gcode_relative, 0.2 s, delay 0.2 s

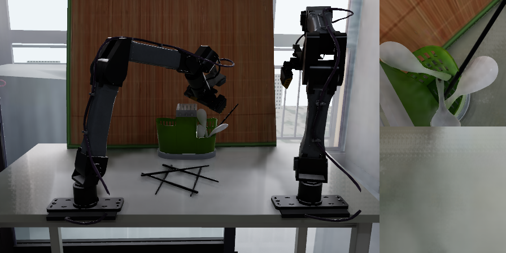R 272 -354 296, 44 2 -90, 0 -100 -2, 93. L 358 -49 219, 68 -30 -67, -61 -74 -29, 92. Camera -950 37 483, 97 -1 -26, -2 -100 0

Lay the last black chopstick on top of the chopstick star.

T2 G91 G1 X0.3 Y-10.1 Z-3.6 A1.2 B-1.6 C-4.1 S93.0
